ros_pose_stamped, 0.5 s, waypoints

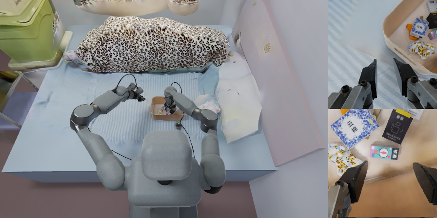R 624 -56 82, 4 -3 -100, -33 -94 1, 62. L 683 163 190, 39 -40 -83, -72 -70 0, 22. Camera -133 11 1383, 51 -1 -86, 0 -100 1
right_pose: {position: {x: 0.6245, y: -0.0563, z: 0.0816}, orientation: {x: 0.986, y: -0.167, z: 0.021, w: 0.011}}
right_gripper: {position: 0.0617}
left_pose: {position: {x: 0.6832, y: 0.1627, z: 0.1901}, orientation: {x: 0.881, y: -0.373, z: 0.269, w: 0.112}}
left_gripper: {position: 0.0221}

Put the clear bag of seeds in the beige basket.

right_pose: {position: {x: 0.5496, y: -0.0939, z: 0.1498}, orientation: {x: 0.990, y: -0.076, z: 0.115, w: 0.010}}
right_gripper: {position: 0.0842}
left_pose: {position: {x: 0.6830, y: 0.1628, z: 0.1899}, orientation: {x: 0.881, y: -0.373, z: 0.269, w: 0.112}}
left_gripper: {position: 0.0229}
